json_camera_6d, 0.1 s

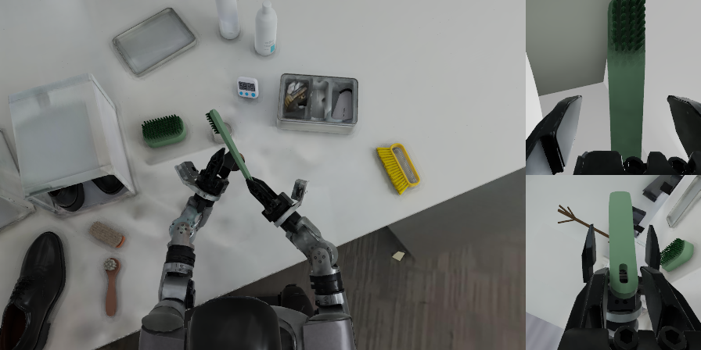R -24 15 908, -70 -70 13, 26 -9 96, 26. L -78 -51 917, 46 -86 -21, -26 10 -96, 70. Camera 1066, -1 -33 -94
{"right": {"position": [-0.024, 0.015, 0.908], "rotation": [0.663, -0.707, -0.246, 0.263, -0.088, 0.961], "gripper": 0.026}, "left": {"position": [-0.078, -0.051, 0.917], "rotation": [-0.849, -0.496, 0.181, -0.262, 0.099, -0.960], "gripper": 0.070}}

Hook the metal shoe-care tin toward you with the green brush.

{"right": {"position": [-0.019, 0.012, 0.902], "rotation": [0.666, -0.705, -0.242, 0.258, -0.087, 0.962], "gripper": 0.000}, "left": {"position": [-0.078, -0.051, 0.917], "rotation": [-0.849, -0.496, 0.181, -0.262, 0.099, -0.960], "gripper": 0.070}}
